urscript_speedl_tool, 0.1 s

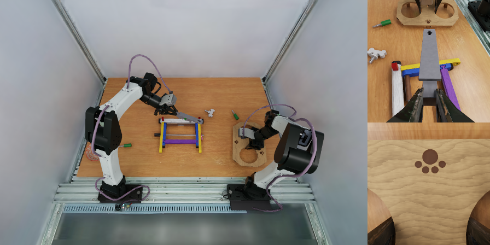R 350 831 358, -29 95 4, 17 1 99, 61. L -42 661 445, 81 55 -20, -21 -4 -98, 13. Camera 858, 0 86 51, 100 0 0

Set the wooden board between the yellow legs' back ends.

speedl(in_tool([0.073, -0.005, -0.057, -0.01, 0.14, 0.01]), a=5) # right
rq_move(199) # right
speedl(in_tool([0.031, 0.000, 0.082, -0.02, 0.01, 0.03]), a=5) # left
rq_move(255) # left
